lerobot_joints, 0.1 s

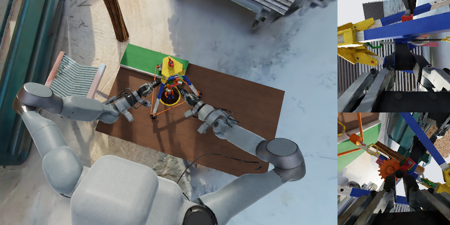R joints -152 -48 67 95 -35 -20 40, 515 -12 399, 48 86 -16, -41 38 83, 13. L joints -10 -37 101 -101 12 22 -56, 518 88 417, 78 -63 7, 10 1 -99, 24. Camera 115 -83 1541, 23 7 -97, 30 -95 0
{"right_j1.pos": -152.4, "right_j2.pos": -48.2, "right_j3.pos": 66.6, "right_j4.pos": 95.2, "right_j5.pos": -34.7, "right_j6.pos": -20.1, "right_j7.pos": 40.3, "right_grip.pos": 12, "left_j1.pos": -10.1, "left_j2.pos": -37.0, "left_j3.pos": 101.2, "left_j4.pos": -100.7, "left_j5.pos": 11.8, "left_j6.pos": 22.2, "left_j7.pos": -56.0, "left_grip.pos": 24}

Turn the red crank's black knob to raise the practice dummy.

{"right_j1.pos": -150.2, "right_j2.pos": -47.2, "right_j3.pos": 66.4, "right_j4.pos": 97.5, "right_j5.pos": -34.9, "right_j6.pos": -19.9, "right_j7.pos": 39.2, "right_grip.pos": 0, "left_j1.pos": -10.1, "left_j2.pos": -37.0, "left_j3.pos": 101.2, "left_j4.pos": -100.7, "left_j5.pos": 11.8, "left_j6.pos": 22.2, "left_j7.pos": -56.0, "left_grip.pos": 0}
